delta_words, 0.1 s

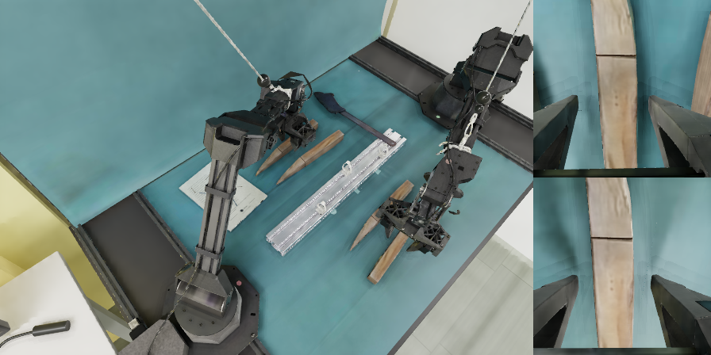R 320 770 339, -1 100 -1, 75 0 -66, 47. L 64 764 637, 0 100 0, -70 -1 72, 46. Camera 792, 0 83 56, 100 0 0

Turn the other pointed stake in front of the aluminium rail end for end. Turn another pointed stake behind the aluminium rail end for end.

R right 2 down 2 away 2 tipaway 0 open 1 L left 5 down 8 near 1 tipnear 1 open 1
